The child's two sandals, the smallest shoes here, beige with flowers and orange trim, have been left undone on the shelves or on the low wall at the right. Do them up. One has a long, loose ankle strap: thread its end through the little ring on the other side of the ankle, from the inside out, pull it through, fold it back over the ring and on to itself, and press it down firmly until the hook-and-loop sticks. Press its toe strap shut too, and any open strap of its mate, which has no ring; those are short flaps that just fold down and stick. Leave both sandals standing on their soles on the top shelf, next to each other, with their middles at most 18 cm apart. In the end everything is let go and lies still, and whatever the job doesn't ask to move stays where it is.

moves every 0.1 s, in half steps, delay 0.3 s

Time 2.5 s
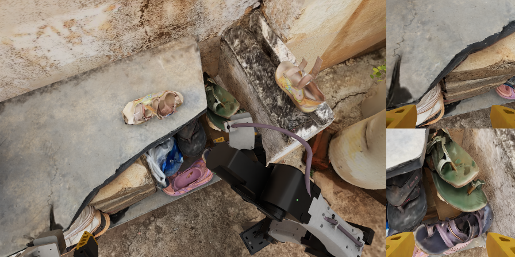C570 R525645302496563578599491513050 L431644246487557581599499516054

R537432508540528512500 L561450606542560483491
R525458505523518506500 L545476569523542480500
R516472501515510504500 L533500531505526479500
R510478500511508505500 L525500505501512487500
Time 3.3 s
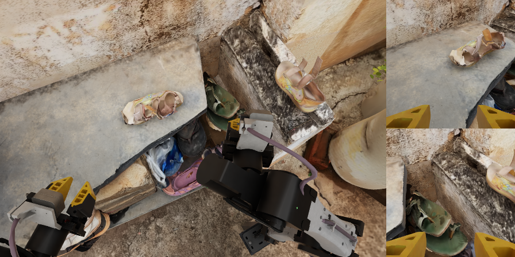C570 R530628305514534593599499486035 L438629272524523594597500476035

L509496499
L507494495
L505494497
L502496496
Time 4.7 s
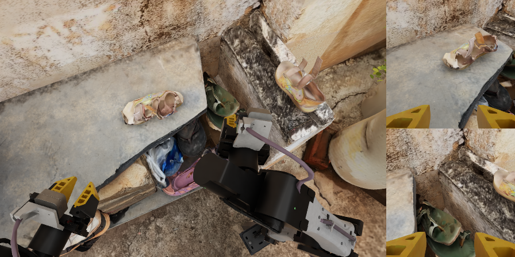C570 R525626307511530595599506487035 L440629272527521594596499473035

R403540510492470484500
R400540510493470486500
R401540507493468486500
R401542507493468486494
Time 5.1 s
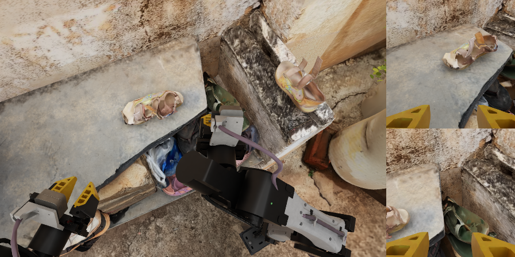C570 R514627309502530595600505497031 L440629272527521594596499473035

R401542507493468486494
R405542507494470487500
R426536502494476487500
R437532500495478489500
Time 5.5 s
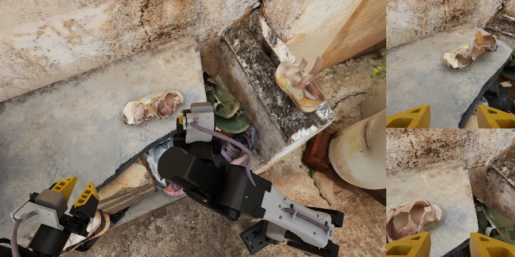C570 R498631312489531594599504511027 L440629272527521594596499473035

R441524499495480493500
R444518499497480495500
R451516499497482495500
R457510498499484498500
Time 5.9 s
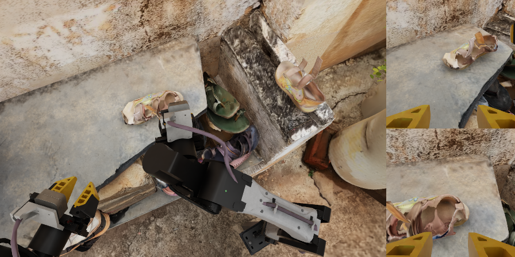C570 R487635313481533593598500520025 L440629272527521594596499473035

R464504498498486501500
R469502497498488501500
R467504498497488499500
R467504498498488501500
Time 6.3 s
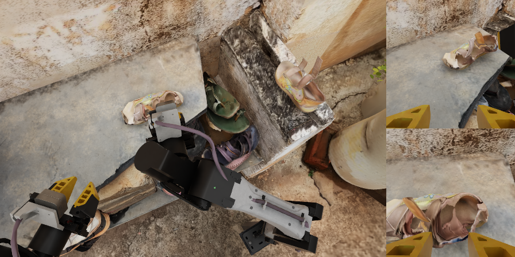C570 R481637314477534591597499525025 L440629272527521594596499473035

R469502497498488501500
R476502497498490501500
R482500498500492500500
R485500496501492502500
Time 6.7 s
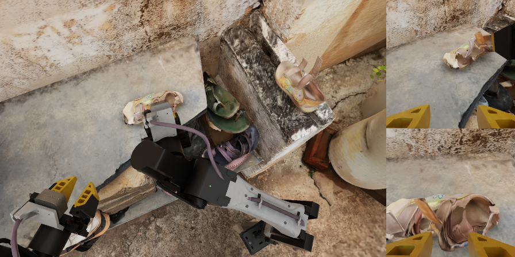C570 R478638314474535590596498528025 L440629272527521594596499473035

R488498496499494503500
R489504495497494499500
R489504495497494499500
R492504496
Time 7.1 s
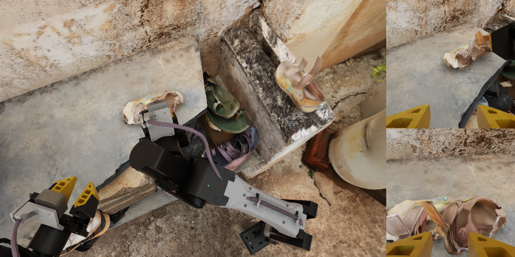C570 R477638315473534590596499530025 L440629272527521594596499473035

R493502497
R496502498
hold
hold
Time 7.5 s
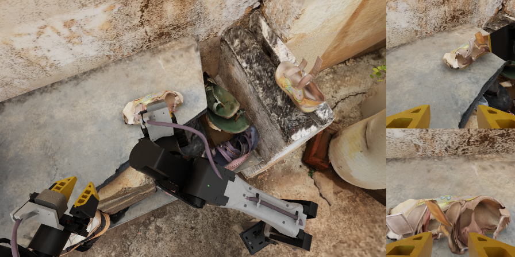C570 R476638314471535589595499531025 L440629272527521594596499473035

hold
R483498490505508482505
R468496478507518464505
R455498487518520459509
R453496505531518467507
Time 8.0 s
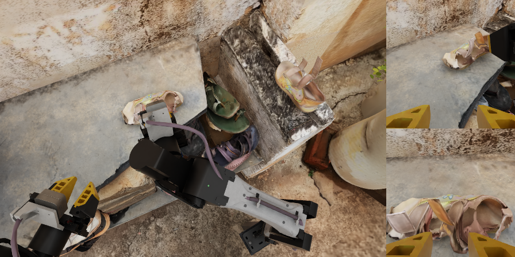C570 R475638314471536589595498532026 L440629272527521594596499473035

R482490527527516479500
R508478536520514486500
R518474544514512495500
R518482551509510499500
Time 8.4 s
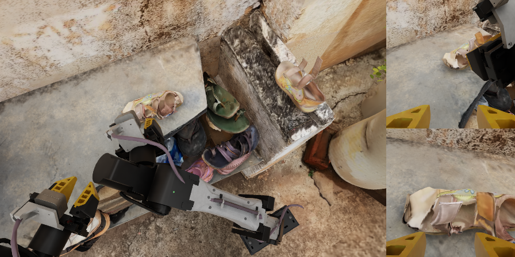C570 R465642311481537591592475529035 L440629272527521594596499473035

R515494558507510495500
R511502555504508495500
R503508554503504493500
R502506552
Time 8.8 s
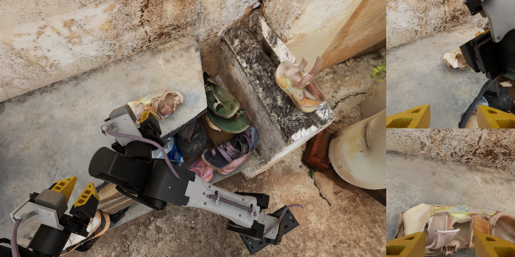C570 R464638315484531594593472525036 L440629272527521594596499473035

R505504540
R505504525
R505500514
R505496511
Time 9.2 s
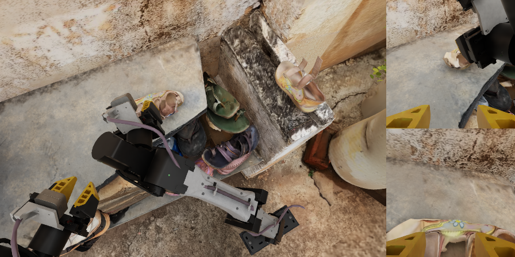C570 R465639322486530594592470523036 L440629272527521594596499473035

R505498511
R505498511
R507498510
R506498508
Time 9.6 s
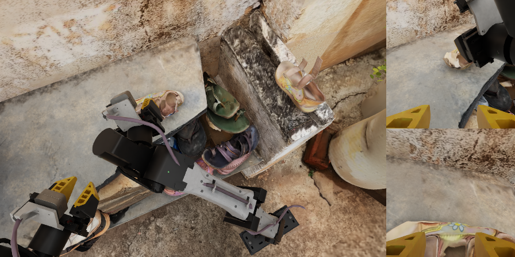C570 R464640324486530594592468524036 L440629272527521594596499473035

R503500505
hold
hold
hold
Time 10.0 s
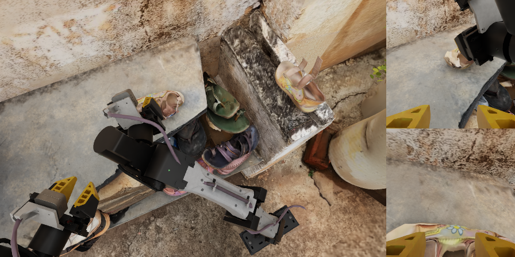C570 R465639325487530594592469523036 L440629272527521594596499473035

hold
R504508502498502501500
R508516502496504501500
R510524500493506497494
R513526498492506498494
R512528499491506497500
R507536500491506494500
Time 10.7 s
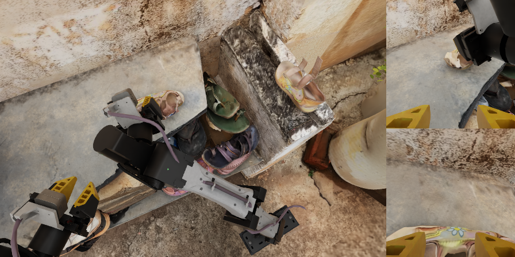C570 R465640325487530594593469523036 L440629272527521594596499473035

R501534502492504496500
R498536504494504495500
R499540503494506495500
R499542503493506493500
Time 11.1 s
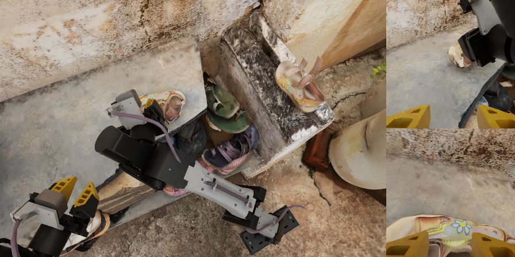C570 R467641324489533594593471522031 L440629272527521594596499473035

R501534502494504495500
R501530502494504495500
R501530502494502492500
R501528502494502492500
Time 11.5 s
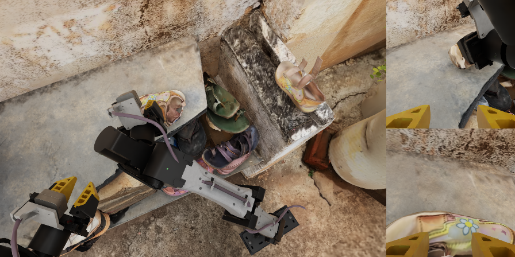C570 R466643325490534593594471521031 L440629272527521594596499473035

R501528502496502491500
R501528502494502492500
R501526502496502491500
R499520503497502492500
